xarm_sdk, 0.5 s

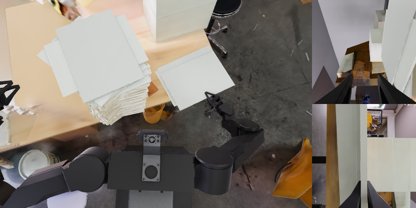R 445 -306 37, 71 71 0, -1 0 100, 7. L 256 481 565, 56 -83 0, 0 0 -100, 34. Camera 0 -14 1223, 30 1 -95, 3 -100 0
right.set_servo_cartesian([444.6, -305.8, 37.3, 89.8, 0.4, 135.1])
right.set_gripper_position(60)
left.set_servo_cartesian([256.2, 480.5, 565.0, -90.0, 0.1, -146.2])
left.set_gripper_position(292)

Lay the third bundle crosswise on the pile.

right.set_servo_cartesian([445.7, -307.3, 46.1, 89.7, 0.5, 134.0])
right.set_gripper_position(0)
left.set_servo_cartesian([256.2, 480.3, 564.7, -90.1, 0.0, -146.3])
left.set_gripper_position(298)
